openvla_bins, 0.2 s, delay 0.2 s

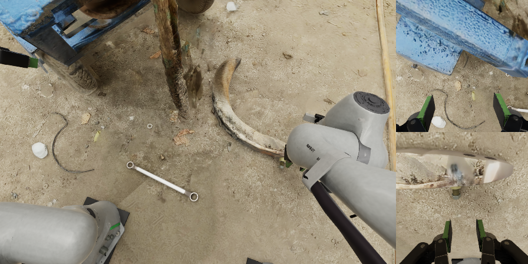R 327 110 726, -5 49 87, 95 28 -10, 41. L -438 -183 535, 15 -15 98, 95 29 -11, 88. Camera 838, 0 -32 -95

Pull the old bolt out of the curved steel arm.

127 128 133 125 127 128 119 128 128 128 128 128 128 255
